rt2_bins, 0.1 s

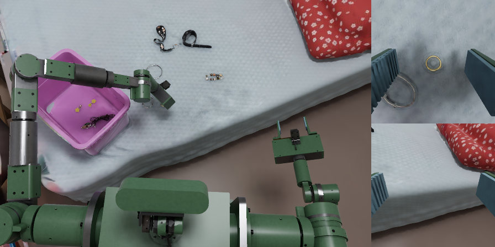R 396 -409 158, 94 -2 -33, 9 -95 31, 86. L 525 64 51, 18 -19 -97, -71 -71 0, 65. Camera -42 -31 1237, 36 0 -93, 4 -100 2

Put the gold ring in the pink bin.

0 128 128 128 128 128 128 1 128 128 128 129 128 128 71
